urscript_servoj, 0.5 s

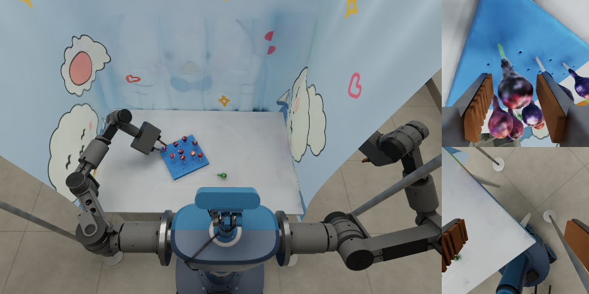R joints 54 19 -100 -70 -121 -100, 300 -494 382, 30 1 -95, -67 -71 -22, 68. L joints 3 55 -52 -124 78 -70, 495 297 70, 0 -58 -81, 85 -43 31, 30. Camera -174 26 1229, 50 -2 -86, 0 -100 2
servoj([0.9443, 0.3359, -1.7468, -1.2144, -2.1098, -1.7430]) # right
rq_move(0) # right
servoj([0.0527, 0.9595, -0.9040, -2.1595, 1.3563, -1.2229]) # left
rq_move(141) # left

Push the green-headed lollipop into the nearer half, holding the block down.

servoj([0.0350, 0.9565, -0.9085, -2.1624, 1.3707, -1.2345]) # left
rq_move(140) # left
